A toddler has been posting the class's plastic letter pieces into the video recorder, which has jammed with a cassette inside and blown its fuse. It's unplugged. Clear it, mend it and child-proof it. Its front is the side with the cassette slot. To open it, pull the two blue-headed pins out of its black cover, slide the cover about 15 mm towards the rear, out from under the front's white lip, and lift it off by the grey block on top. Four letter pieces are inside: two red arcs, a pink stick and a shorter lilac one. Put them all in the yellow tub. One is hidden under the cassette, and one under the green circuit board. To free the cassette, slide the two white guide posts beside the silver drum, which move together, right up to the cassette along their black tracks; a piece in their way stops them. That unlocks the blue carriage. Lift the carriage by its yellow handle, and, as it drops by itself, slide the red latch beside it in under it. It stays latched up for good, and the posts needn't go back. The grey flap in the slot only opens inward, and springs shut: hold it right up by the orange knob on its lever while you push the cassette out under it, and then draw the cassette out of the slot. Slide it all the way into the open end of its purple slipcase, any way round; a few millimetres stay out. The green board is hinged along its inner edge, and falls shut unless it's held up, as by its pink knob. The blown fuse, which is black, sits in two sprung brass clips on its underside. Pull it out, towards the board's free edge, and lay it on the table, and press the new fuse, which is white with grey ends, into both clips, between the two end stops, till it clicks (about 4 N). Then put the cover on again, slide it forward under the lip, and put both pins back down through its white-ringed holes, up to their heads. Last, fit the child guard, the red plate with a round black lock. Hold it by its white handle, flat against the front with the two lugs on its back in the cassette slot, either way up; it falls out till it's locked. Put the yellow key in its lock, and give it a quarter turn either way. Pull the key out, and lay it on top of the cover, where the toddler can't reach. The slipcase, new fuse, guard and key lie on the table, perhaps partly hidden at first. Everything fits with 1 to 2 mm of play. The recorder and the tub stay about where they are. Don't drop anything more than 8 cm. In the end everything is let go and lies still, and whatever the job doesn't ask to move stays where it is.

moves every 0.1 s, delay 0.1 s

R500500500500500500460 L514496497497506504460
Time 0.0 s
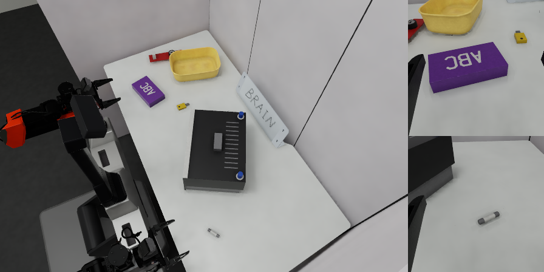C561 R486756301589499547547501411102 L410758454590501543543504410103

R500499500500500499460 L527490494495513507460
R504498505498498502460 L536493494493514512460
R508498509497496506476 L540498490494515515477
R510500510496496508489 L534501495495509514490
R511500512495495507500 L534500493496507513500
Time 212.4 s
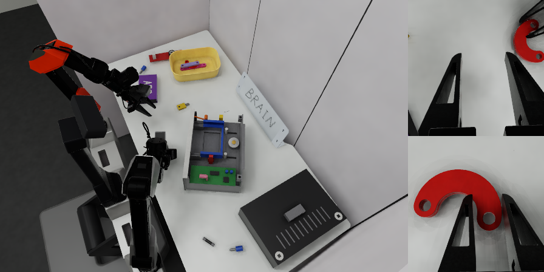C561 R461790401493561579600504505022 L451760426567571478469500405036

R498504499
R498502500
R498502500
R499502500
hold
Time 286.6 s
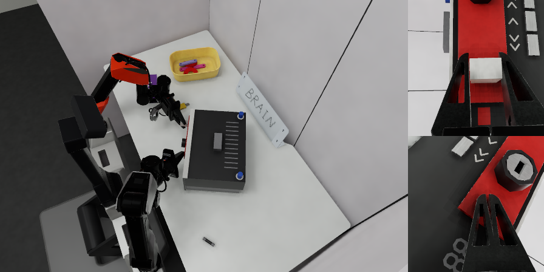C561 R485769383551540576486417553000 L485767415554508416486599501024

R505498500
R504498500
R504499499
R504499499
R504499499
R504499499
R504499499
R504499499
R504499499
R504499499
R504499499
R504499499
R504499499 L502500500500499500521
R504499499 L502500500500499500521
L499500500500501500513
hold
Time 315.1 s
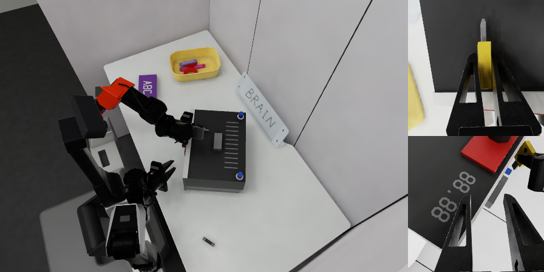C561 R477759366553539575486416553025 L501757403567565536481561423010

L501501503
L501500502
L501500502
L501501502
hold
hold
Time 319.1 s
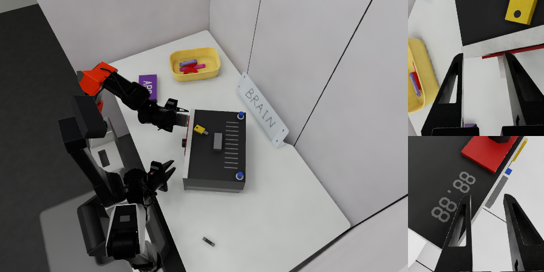C561 R477759366553539575486416553025 L487746411566565537481563425033

hold
hold
hold
hold
hold
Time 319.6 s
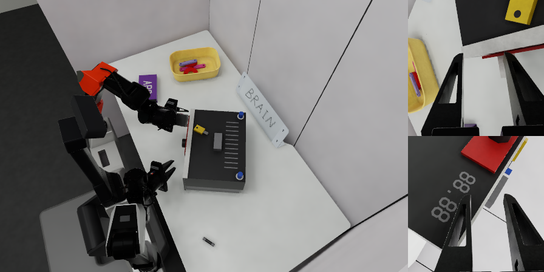C561 R477759366553539575486416553025 L487746411566565537481563425033

done
